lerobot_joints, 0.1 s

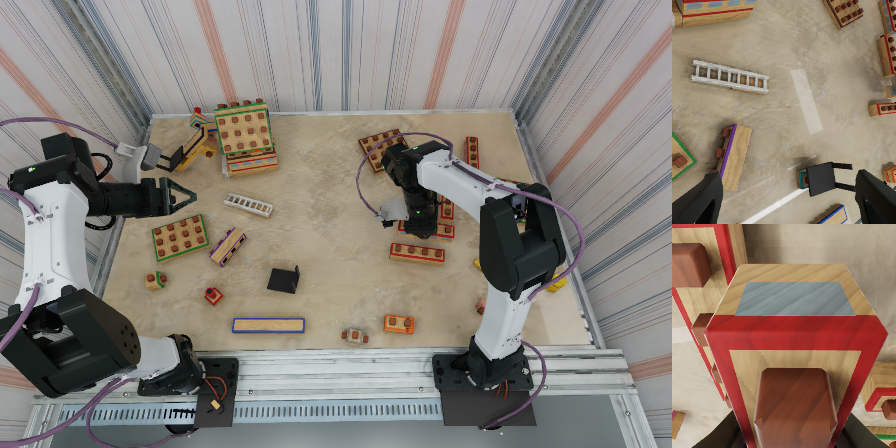R joints 25 109 82 -71 14 -54, 305 -214 71, -4 -28 -96, 98 -19 1, 31. L joints 23 80 76 -71 46 25, 296 298 236, 44 -59 -68, -27 -81 52, 69. Camera -113 -6 845, 49 0 -87, -2 -100 -1
{"right_j1.pos": 24.7, "right_j2.pos": 109.3, "right_j3.pos": 81.7, "right_j4.pos": -71.3, "right_j5.pos": 13.9, "right_j6.pos": -54.1, "right_grip.pos": 34, "left_j1.pos": 22.6, "left_j2.pos": 80.2, "left_j3.pos": 75.6, "left_j4.pos": -71.3, "left_j5.pos": 46.0, "left_j6.pos": 24.6, "left_grip.pos": 76}

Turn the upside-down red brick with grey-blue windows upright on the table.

{"right_j1.pos": 26.4, "right_j2.pos": 106.5, "right_j3.pos": 78.1, "right_j4.pos": -70.3, "right_j5.pos": 13.4, "right_j6.pos": -51.9, "right_grip.pos": 0, "left_j1.pos": 22.6, "left_j2.pos": 80.2, "left_j3.pos": 75.6, "left_j4.pos": -71.3, "left_j5.pos": 46.0, "left_j6.pos": 24.6, "left_grip.pos": 77}
